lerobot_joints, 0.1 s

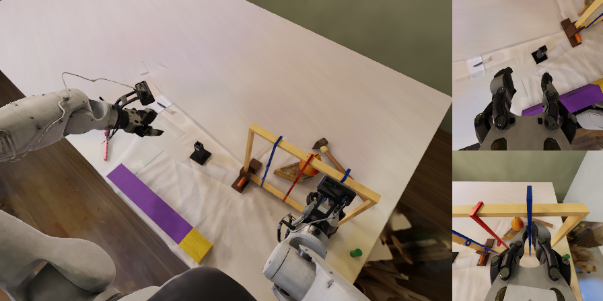R joints 52 -76 -42 -117 93 48 -54, 528 -37 280, 97 9 -21, 9 -100 0, 7. L joints -112 -42 137 -105 -16 -34 -6, 383 508 212, 66 -24 -71, -34 -94 0, 54. Camera 177 17 868, 38 33 -86, 66 -75 0
{"right_j1.pos": 52.0, "right_j2.pos": -75.9, "right_j3.pos": -41.7, "right_j4.pos": -117.3, "right_j5.pos": 92.6, "right_j6.pos": 48.2, "right_j7.pos": -53.6, "right_grip.pos": 5, "left_j1.pos": -111.9, "left_j2.pos": -42.0, "left_j3.pos": 137.3, "left_j4.pos": -105.2, "left_j5.pos": -16.2, "left_j6.pos": -33.7, "left_j7.pos": -5.9, "left_grip.pos": 45}

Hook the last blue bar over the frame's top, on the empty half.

{"right_j1.pos": 53.6, "right_j2.pos": -77.0, "right_j3.pos": -44.0, "right_j4.pos": -117.1, "right_j5.pos": 92.4, "right_j6.pos": 45.1, "right_j7.pos": -51.0, "right_grip.pos": 0, "left_j1.pos": -111.9, "left_j2.pos": -42.0, "left_j3.pos": 137.3, "left_j4.pos": -105.2, "left_j5.pos": -16.2, "left_j6.pos": -33.7, "left_j7.pos": -5.9, "left_grip.pos": 45}
